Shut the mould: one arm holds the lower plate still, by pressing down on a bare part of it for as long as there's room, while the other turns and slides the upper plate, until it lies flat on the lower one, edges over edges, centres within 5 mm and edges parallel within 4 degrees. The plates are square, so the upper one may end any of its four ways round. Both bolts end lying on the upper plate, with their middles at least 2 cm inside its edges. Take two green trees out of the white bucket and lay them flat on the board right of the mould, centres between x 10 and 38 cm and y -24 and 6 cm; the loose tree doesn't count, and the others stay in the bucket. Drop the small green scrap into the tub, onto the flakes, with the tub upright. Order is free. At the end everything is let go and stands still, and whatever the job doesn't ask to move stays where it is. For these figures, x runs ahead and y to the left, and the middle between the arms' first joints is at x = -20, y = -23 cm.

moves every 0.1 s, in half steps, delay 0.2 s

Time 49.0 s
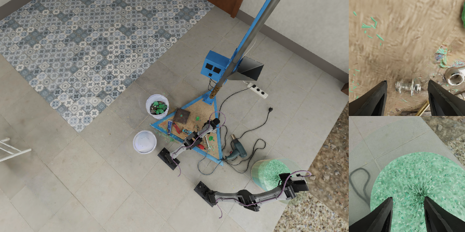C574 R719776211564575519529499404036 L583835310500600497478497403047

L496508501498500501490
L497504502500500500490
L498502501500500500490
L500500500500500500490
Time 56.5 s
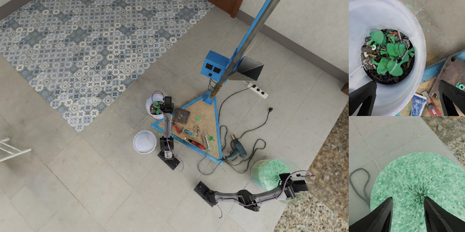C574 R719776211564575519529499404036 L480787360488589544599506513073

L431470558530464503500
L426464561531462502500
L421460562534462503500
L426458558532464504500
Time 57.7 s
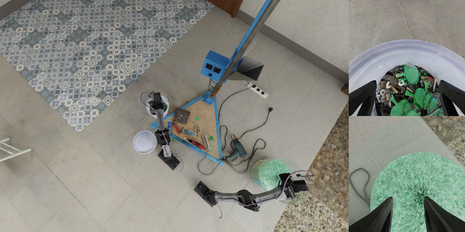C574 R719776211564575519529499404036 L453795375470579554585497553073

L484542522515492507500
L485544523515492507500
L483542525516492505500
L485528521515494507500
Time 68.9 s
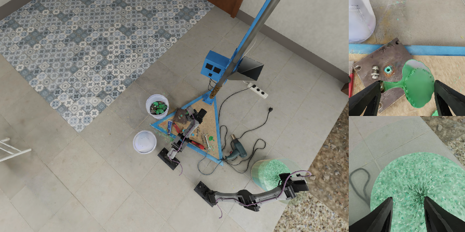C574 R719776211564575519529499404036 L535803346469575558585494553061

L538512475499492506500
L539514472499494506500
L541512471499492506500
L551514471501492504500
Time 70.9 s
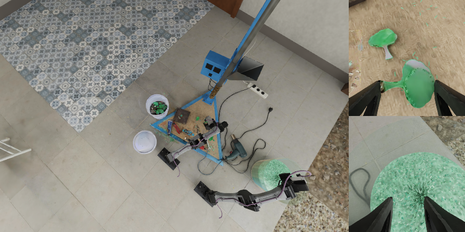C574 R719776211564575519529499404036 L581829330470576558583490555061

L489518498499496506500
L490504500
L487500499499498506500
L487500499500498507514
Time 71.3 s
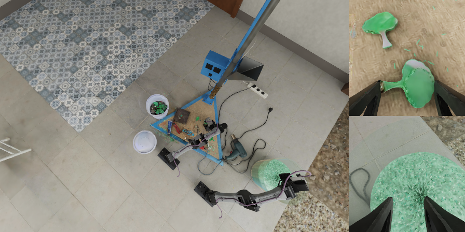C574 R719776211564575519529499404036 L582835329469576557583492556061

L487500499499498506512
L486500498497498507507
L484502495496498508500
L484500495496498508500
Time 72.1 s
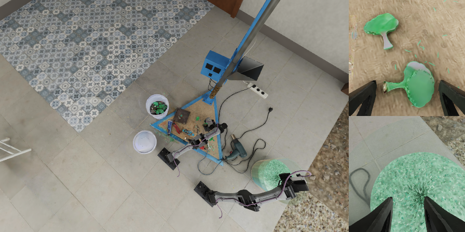C574 R719776211564575519529499404036 L581835329467575557582493556073

L468418469495500496495
L458422456484498485492
L471420459475496466492
L483440463467496455492
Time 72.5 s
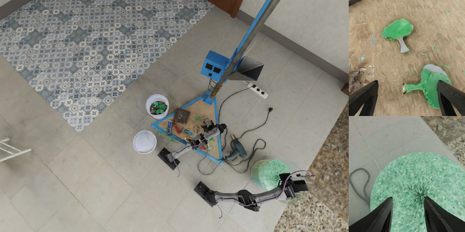C574 R719776211564575519529499404036 L576832325462575554582500557067

L488464469462494451492
L489486471458496452492
L494494467458498452492
L500490466460500452492
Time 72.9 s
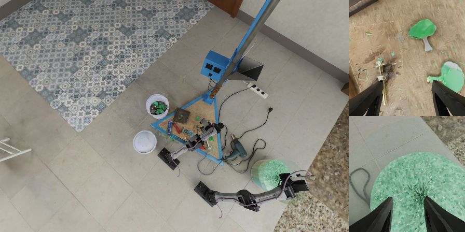C574 R719776211564575519529499404036 L568826319473589537579498561054

L511482470466500453492
L515476477472502458492
L519474486483504466492
L517474485486504471492
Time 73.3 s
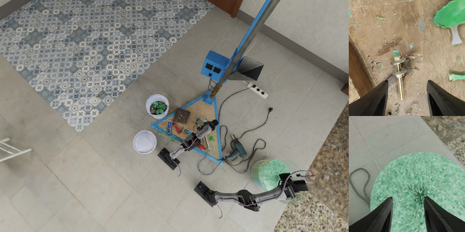C574 R719776211564575519529499404036 L563829315486597518576499565042

L512474486487502472492
L508472487486502471492
L505470489486500471495
L506470491488500469500
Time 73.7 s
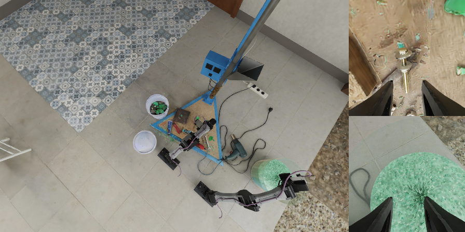C574 R719776211564575519529499404036 L563830313492599510576500565032

L513468493493502473500
L518468497496504478500
L520468500502504482500
L518468504503504483500
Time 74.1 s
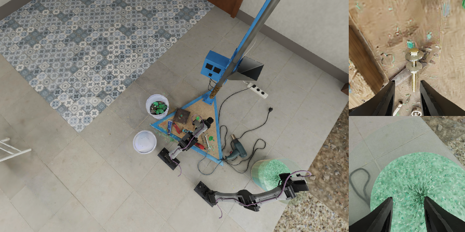C574 R719776211564575519529499404036 L561831311498600502575500566029

L516468505504502485500
L516468505504502485500
L514472505505502486500
L508482504503502490500
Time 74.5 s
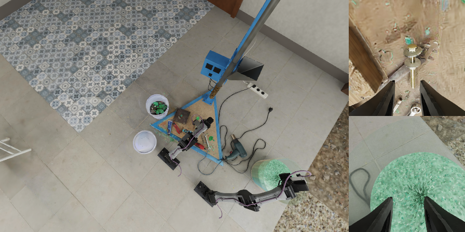C574 R719776211564575519529499404036 L562829311502600502575497566029

L501494502
L500504500
L497506500
L499504498
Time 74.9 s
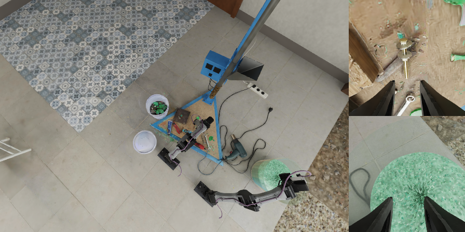C574 R719776211564575519529499404036 L563826312507600504576492565029

L499504498
L499504498
L499504498
L499504498
L499504498
L499504498
L499504498
L499504498
L499504498
L499504498
L499504498
L499504498
hold
L497518502500496503500
L495530504500494503500
L496534505500492503500
L496534505501492502500
L499528508503492500500
L498524511502492499500
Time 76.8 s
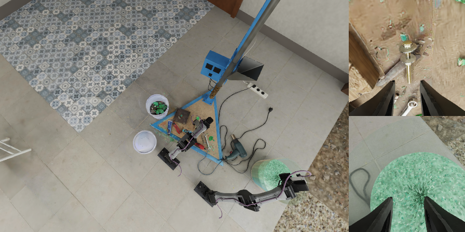C574 R719776211564575519529499404036 L563830311505600502575494566029

L499522513502494499500
L498524511
L496524508
L497524507
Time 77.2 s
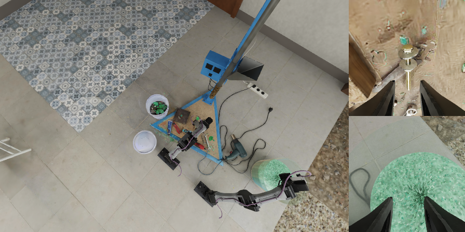C574 R719776211564575519529499404036 L563833311506600503574494567029

L497518507
L499512508
L499508508
L497506507
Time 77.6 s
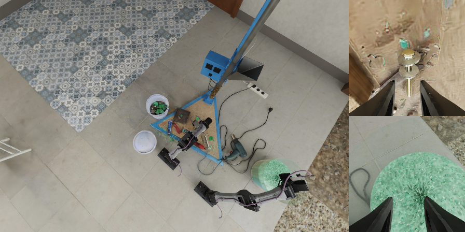C574 R719776211564575519529499404036 L563835311506600503574494567029

L497506507501496502495
L497506507501496502495
L496506505501496502490
L499502506501498502490
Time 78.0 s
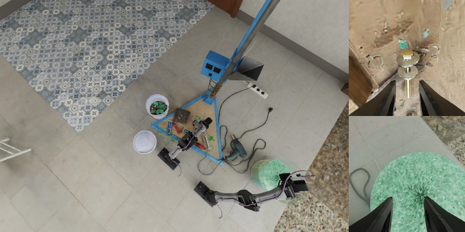C574 R719776211564575519529499404036 L563836312506600503573494568024

L499498506503498500490
L500498503502500499492
L501498502502500499493
L501498502500500500495
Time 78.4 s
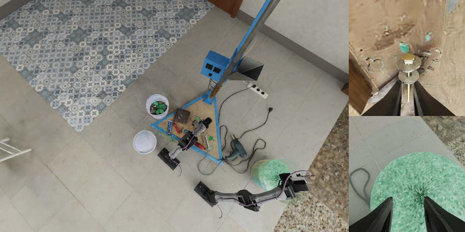C574 R719776211564575519529499404036 L562836312505600503573494569011

L500498500500500500495
L500498500500500500495
L500498500500500500495
L500498500500500500505
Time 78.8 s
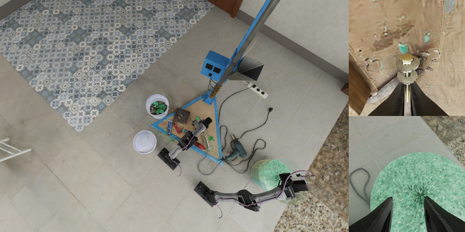C574 R719776211564575519529499404036 L562836312505600504572494569006

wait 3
L500482500
L498466501
L493438507
L491410514
L471400536503498498500
L453398554503496498500
L439424562503496498500
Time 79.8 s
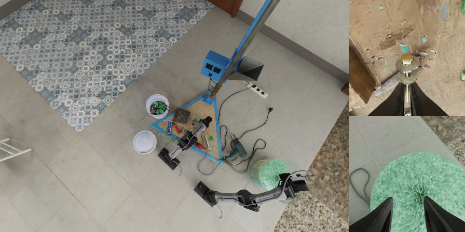C574 R719776211564575519529499404036 L561831314504600502571495570006

L432450564502496499500
L436470558500498500500
L461474538
L467480543502502499500
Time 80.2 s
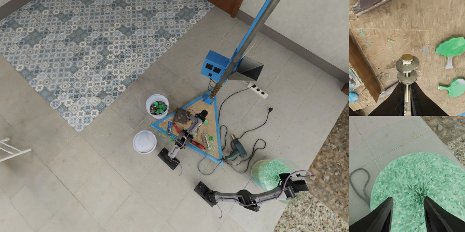C574 R719776211564575519529499404036 L551823325505600504566494575006

L461492545500502500500
L452498557498500501500
L458502545
L456504544497500502500
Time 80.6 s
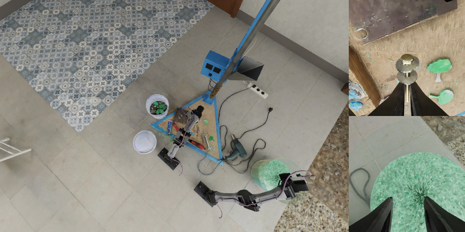C574 R719776211564575519529499404036 L545820333505600506564492576006

L456502544497500502500
L452500557498500501500
L462502543
L459510539497500500500
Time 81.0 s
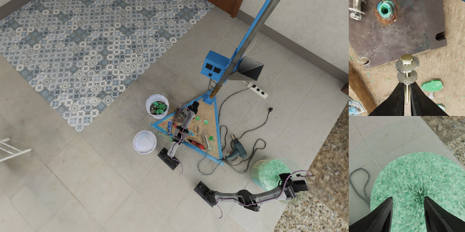C574 R719776211564575519529499404036 L537820342505600506561493579006

L461518538496502501500
L469532539
L475546533
L484548519
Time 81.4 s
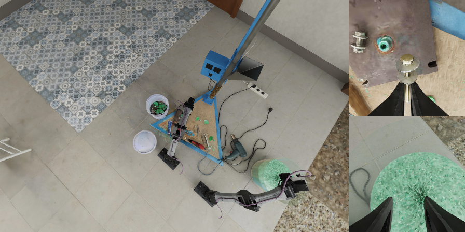C574 R719776211564575519529499404036 L529822350504600506558493581006

L497544517
L505534514503506498500
L505530511503504498500
L504524505
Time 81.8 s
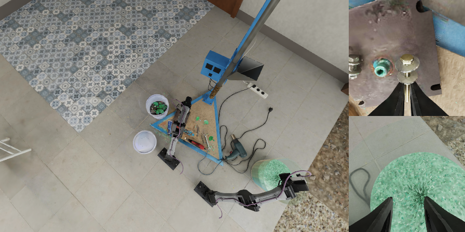C574 R719776211564575519529499404036 L525829353503600504558495581006

L503520500
L502516499
L502514499
L502512499499504498516
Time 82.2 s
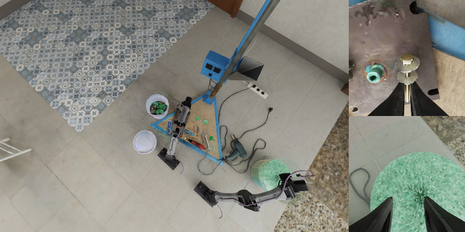C574 R719776211564575519529499404036 L526830354504600505558493581006

L502512499499504498516
L500512497499502498511
L502508496
L503506498
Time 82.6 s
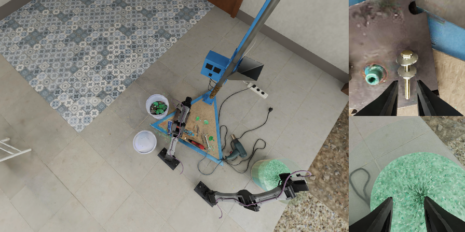C574 R719776211564575519529499404036 L525831354504600506559493581021

hold
L503478500
L503454498
L503422490500500500528
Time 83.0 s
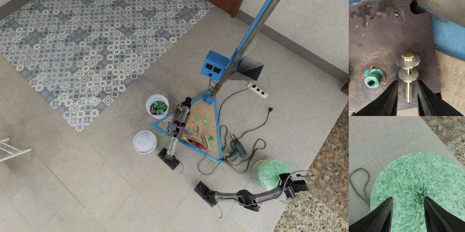C574 R719776211564575519529499404036 L525832354504600505559493580021

L503394483500500500528
L503378460502500499515
L507366441
L509358427
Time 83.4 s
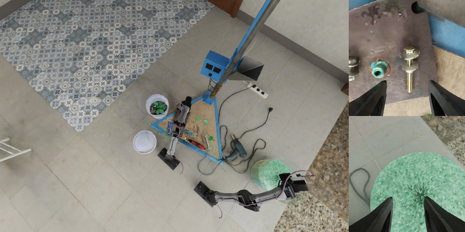C574 R719776211564575519529499404036 L525827353503600503559496581049

L512364417
L513386419
L508404423
L505432445
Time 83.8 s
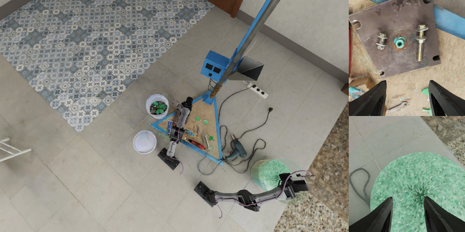C574 R719776211564575519529499404036 L526810345504600505560493580049

L503454463
L502468476
L502472482
L504470485
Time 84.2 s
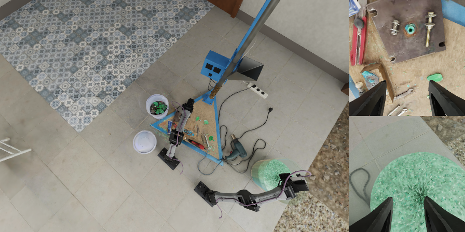C574 R719776211564575519529499404036 L526803339504600504560494580049

L505468486
L503470488
L504476492
L502488496
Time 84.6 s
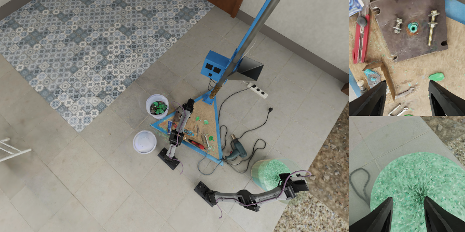C574 R719776211564575519529499404036 L526801337504600504559494580049

hold
L501504502
L501504502
L501504502
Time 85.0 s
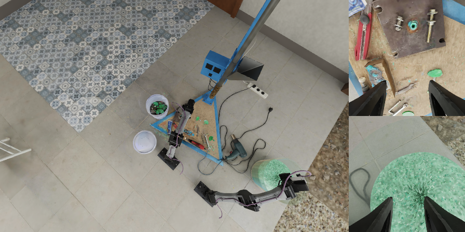C574 R719776211564575519529499404036 L526799336504600506559493581049

L501504502
L501504502
L501504502
L501504502
L501504502
L501504502
L501504502
L501504502
L501504502
L500504503
L500504503
L501504502
L501504502
L500504503
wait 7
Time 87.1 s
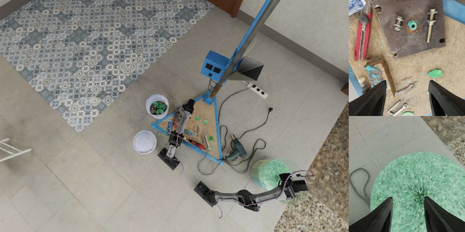C574 R719776211564575519529499404036 L527800337504600505559493581049

hold
hold
hold
hold
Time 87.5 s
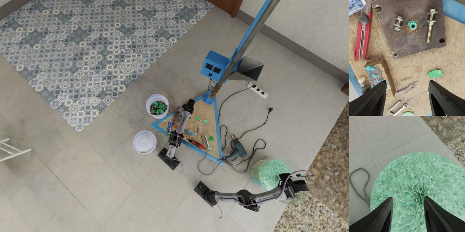C574 R719776211564575519529499404036 L527800337504600505559493581049

done
